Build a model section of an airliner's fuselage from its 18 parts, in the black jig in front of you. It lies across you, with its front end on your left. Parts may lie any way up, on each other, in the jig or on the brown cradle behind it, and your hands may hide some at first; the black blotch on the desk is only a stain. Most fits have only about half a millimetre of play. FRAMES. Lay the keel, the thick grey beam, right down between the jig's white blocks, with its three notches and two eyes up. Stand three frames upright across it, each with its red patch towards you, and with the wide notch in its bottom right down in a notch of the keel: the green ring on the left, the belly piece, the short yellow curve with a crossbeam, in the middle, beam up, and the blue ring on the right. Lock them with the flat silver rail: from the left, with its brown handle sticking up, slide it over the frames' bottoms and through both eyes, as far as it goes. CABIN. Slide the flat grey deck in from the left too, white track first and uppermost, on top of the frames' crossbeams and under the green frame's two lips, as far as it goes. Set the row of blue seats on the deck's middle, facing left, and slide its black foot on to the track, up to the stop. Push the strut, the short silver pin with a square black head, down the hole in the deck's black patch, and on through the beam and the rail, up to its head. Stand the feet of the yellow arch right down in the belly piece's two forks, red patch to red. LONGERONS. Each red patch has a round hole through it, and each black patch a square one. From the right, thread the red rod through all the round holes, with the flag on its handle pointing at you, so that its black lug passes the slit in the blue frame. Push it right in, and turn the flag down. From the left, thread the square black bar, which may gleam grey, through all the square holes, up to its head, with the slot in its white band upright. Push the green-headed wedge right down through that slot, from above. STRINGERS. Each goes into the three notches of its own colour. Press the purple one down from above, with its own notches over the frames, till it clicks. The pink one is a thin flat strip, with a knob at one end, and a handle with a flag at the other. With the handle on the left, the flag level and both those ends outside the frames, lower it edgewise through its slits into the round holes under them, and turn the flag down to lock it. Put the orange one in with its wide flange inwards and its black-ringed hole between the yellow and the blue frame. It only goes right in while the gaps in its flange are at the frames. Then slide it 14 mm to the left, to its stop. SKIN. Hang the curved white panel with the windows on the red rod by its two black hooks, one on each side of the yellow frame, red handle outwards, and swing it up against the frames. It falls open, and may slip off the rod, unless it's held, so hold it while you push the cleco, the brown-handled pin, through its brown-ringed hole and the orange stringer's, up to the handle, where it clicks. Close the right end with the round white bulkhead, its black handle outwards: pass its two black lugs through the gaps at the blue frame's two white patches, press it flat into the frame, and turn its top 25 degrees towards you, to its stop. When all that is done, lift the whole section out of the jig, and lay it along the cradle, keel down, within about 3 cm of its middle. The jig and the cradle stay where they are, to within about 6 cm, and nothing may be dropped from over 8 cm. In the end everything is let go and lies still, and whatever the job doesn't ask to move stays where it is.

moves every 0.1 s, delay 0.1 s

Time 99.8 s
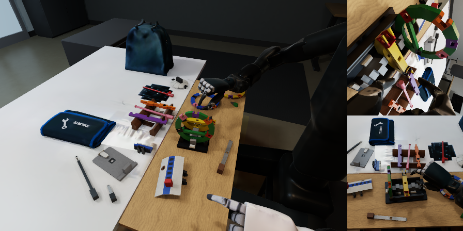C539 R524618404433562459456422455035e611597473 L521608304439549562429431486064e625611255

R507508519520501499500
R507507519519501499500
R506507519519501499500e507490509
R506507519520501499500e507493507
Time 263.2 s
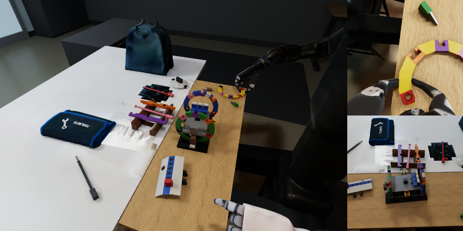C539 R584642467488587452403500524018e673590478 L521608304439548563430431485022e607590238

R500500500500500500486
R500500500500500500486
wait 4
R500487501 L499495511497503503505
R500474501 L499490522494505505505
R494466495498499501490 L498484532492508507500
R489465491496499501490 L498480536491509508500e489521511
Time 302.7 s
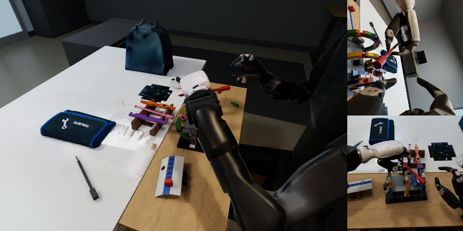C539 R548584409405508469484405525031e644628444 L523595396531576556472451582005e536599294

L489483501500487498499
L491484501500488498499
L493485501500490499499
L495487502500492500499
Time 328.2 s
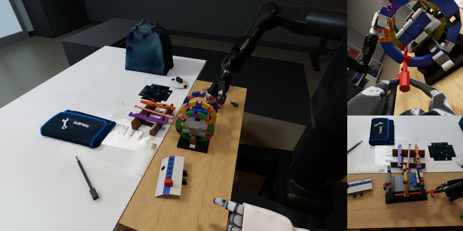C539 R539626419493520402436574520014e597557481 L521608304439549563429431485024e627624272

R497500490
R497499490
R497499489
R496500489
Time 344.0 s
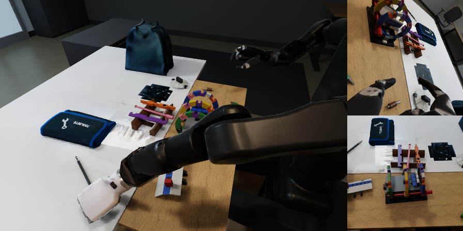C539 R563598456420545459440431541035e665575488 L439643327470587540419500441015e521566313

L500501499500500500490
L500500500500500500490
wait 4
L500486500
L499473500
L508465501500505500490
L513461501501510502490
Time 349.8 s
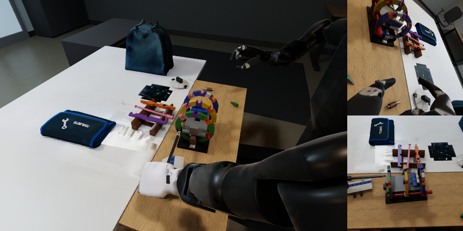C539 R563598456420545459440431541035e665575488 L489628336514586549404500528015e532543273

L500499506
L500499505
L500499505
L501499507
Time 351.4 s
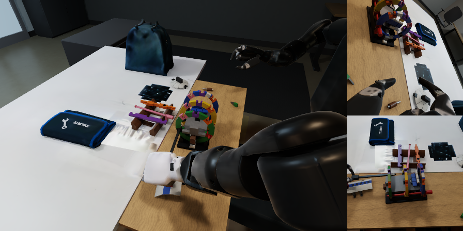C539 R563598456420545459440431541036e665575488 L491628344514586550404500527015e529542279

L503500511
L503500511
L503500510
L503499511e495496512
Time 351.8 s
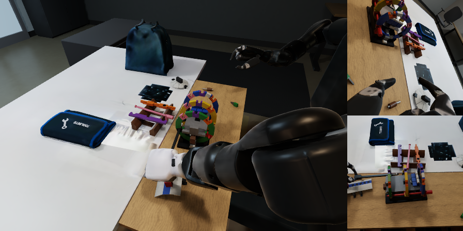C539 R563598456420545459440431541036e665575488 L492628347514586550404500527015e528542281

L503499511e495496513
L502499511
L502499511
L501500507
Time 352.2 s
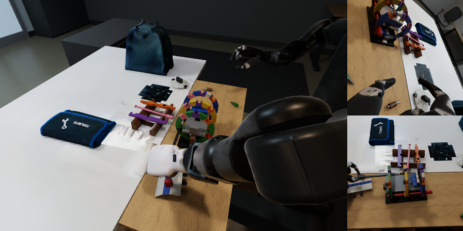C539 R563598456420545459440431541036e665575488 L493628350514586550404500527015e527542284

L501499505
L500500502
L500500502
hold
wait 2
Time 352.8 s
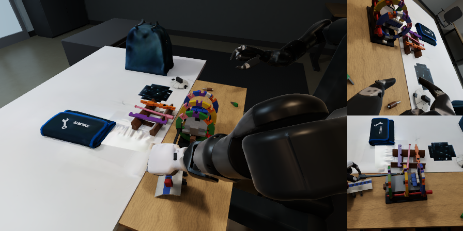C539 R563598456420545459440431541036e665575488 L493628351514586550404500527015e526542285

hold
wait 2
L501500503
L501500506
L502500507
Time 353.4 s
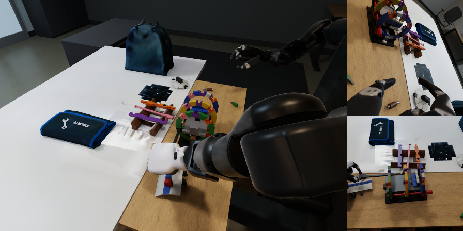C539 R563598456420545459440431541036e665575488 L493628352514586550404500527015e526542286

L502499508
L503499508
L502500508
L502500508e497497511
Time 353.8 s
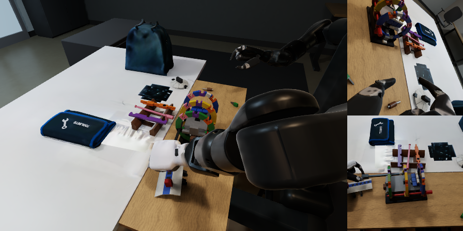C539 R563598456420545459440431541036e665575488 L494628355514586550404500527015e525542288

L502500508e497496512
L502499509
L502499509
L502499508
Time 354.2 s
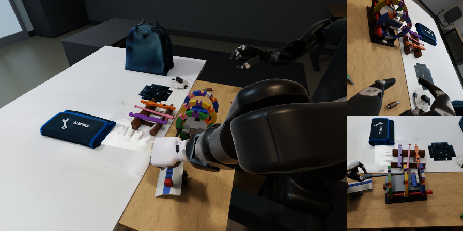C539 R563598456420545459440431541036e665575488 L494628358514585550404500527015e524542292

L502500507
L502500508
L502500508
L503499508
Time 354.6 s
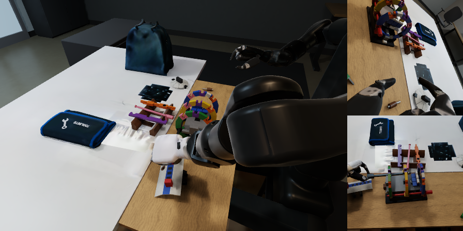C539 R563598456420545459440431541036e665575488 L495628361514586550404500527015e523542294

L503500508e498497511
L503500508e498496512
L502499509
L502499508
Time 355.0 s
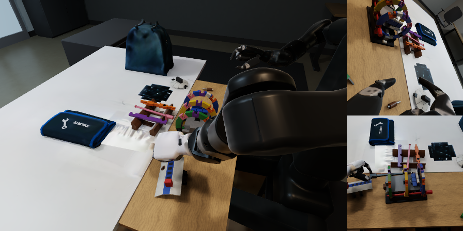C539 R563598456420545459440431541036e665575488 L496628363514586550404500527015e523541297

L502499508
L502500508
L502500508
L502500508
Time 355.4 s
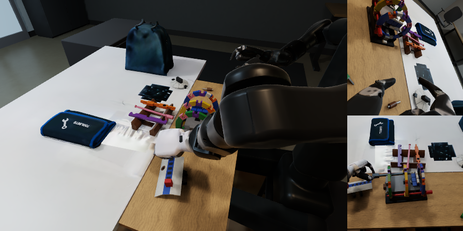C539 R563598456420545459440431541036e665575488 L497628366514585550404500527015e522541300

L502500507
L502500508
L502500508e499497512
L503500508e499497513
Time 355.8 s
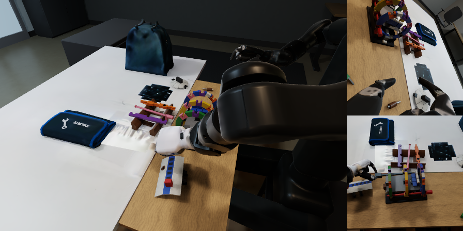C539 R563598456420545459440431541036e665575488 L497628369514585550404500527015e522541302

L502499509
L502499508
L502500508
L502500508
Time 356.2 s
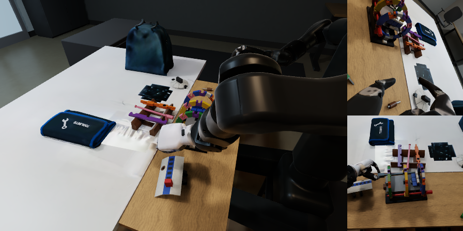C539 R563598456420545459440431541036e665575488 L498628372514585550404500527015e522541306

L502500508
L502500508
L502500508
L502500509
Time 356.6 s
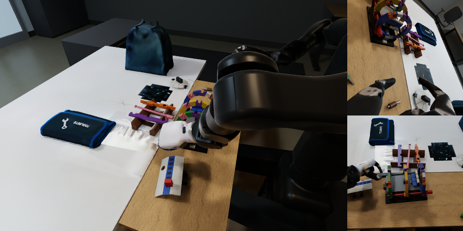C539 R563598456420545459440431541036e665575488 L499628374514585550404500527015e521541308

L502500509
L502500506e500497509
L501500503e500497507
L501499502
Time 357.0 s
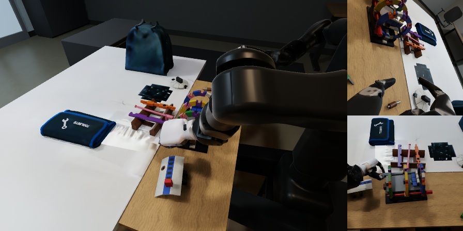C539 R563598456420545459440431541036e665575488 L500628376514586550404500527015e521541311

hold
hold
hold
L500500501500500500531
L500500500500500500531
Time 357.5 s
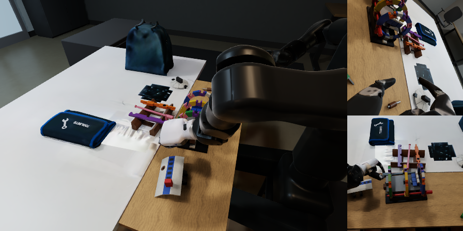C539 R563598456420545459440431541036e665575488 L500628376514586550404500527018e521540312

L500500500500500500520
L499500499500500500505
hold
hold
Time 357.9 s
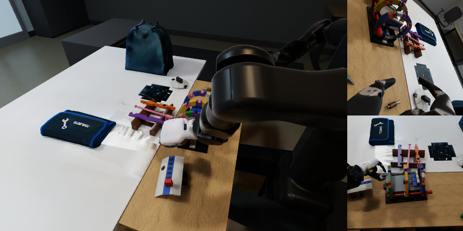C539 R563598456420545459440431541036e665575488 L500628377514586550404500528036e521540311

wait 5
R500504498502498497485 L498488493
R501507496505495494485 L496476486
R501510495508492492493 L495466481503503498500
R500511496510491491500 L495462479505506496500
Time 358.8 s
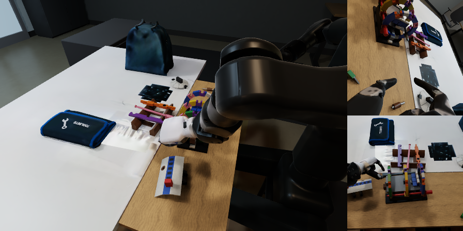C539 R564602453427552457433434534026e665574488 L500622374518585550405502531036e523536307

R499507499507494494500 L494473483504503498500
R499507498507493494500 L494477485507505497500e509495462
R500512495509490491500 L502478486510511493500e510503456
R500514494511488489500 L499478480513510491500
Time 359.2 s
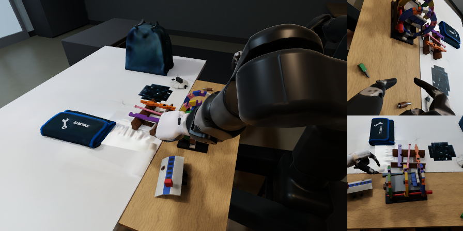C539 R565607451439565455422440519026e662570490 L502612370531577555411505544036e526531294

R499512495512488489500 L495480476514509492500
R498511495512488489500 L497483476514509492500
R498511495511488490500 L498484477514508493500
R497511495511489490500 L499486477515507494500e510530465
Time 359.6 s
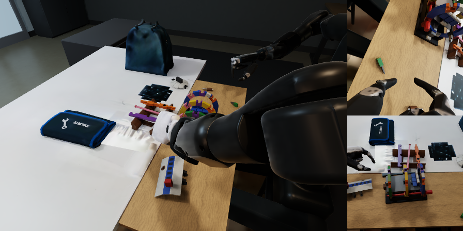C539 R566614448459580457412453496026e658566492 L503603364549561563419504559036e530537280

R497511494511489490500 L501487477516507494500e514546458
R496511493511488490500 L501489475518505493500
R496511493511488490500 L501494472518504493500
R495511492511488490500 L503498471518502494500
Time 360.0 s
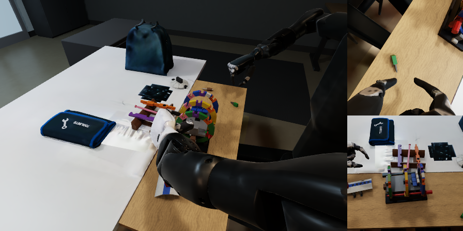C539 R567621446481592465407472476026e651566493 L505594358561542567428493569036e535553268

R495511492510488490500 L505498471520501494500
R494511492510488490500 L506499470522499495500
R494512492510488490500 L508500470523498495500
R495514490509489492500 L509502470524495497500
